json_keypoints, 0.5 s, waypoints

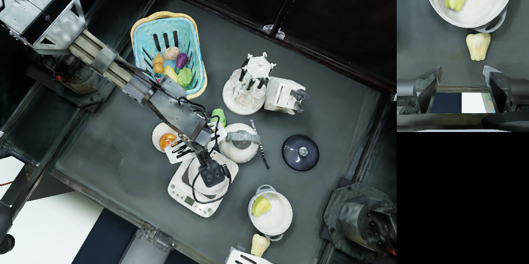R -222 -215 80, -1 -1 -100, 1 -100 1, 63. L -39 44 71, -4 -7 -100, 83 -56 1, 25. Camera -117 0 707, 18 9 -98, 47 -88 1
{"right": {"points": [-220.8, -214.3, 199.6, -221.7, -173.9, 79.3, -221.3, -256.8, 80.0]}, "left": {"points": [-34.7, 52.3, 190.8, -20.5, 31.8, 71.2, -57.7, 57.2, 70.9]}}

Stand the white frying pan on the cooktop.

{"right": {"points": [-223.8, -217.0, 200.4, -224.7, -176.2, 80.1, -224.1, -259.6, 80.7]}, "left": {"points": [-34.7, 46.5, 179.0, -15.4, 18.0, 60.2, -65.2, 52.1, 59.3]}}
